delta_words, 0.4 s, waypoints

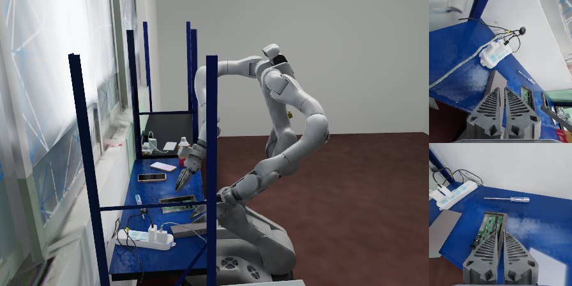R -181 860 1695, -48 81 -35, -46 11 88, 14. L -89 861 1404, -73 63 25, -35 -67 65, 13. Base. Camera 931, 0 34 94, 100 0 0

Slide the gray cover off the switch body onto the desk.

R right 1 up 54 away 32 tipnear 4 tipleft 6 open 72 L right 19 up 57 near 5 tipright 1 open 72 B500500500
